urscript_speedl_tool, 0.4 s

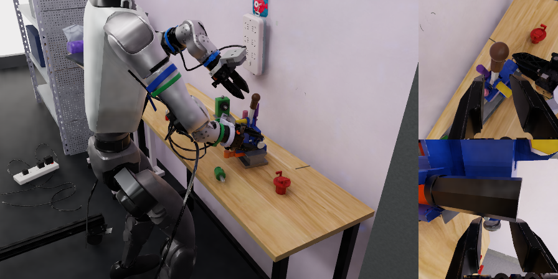R 132 499 892, 87 38 31, 37 -93 10, 31. L 94 381 954, 71 68 -21, -46 22 -86, 28. Camera 585, 0 48 88, 100 0 0

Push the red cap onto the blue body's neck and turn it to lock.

speedl(in_tool([-0.036, -0.007, -0.076, 0.05, 0.07, 0.27]), a=5) # right
rq_move(156) # right
speedl(in_tool([0.000, 0.000, 0.000, 0.00, 0.00, 0.00]), a=5) # left
rq_move(166) # left
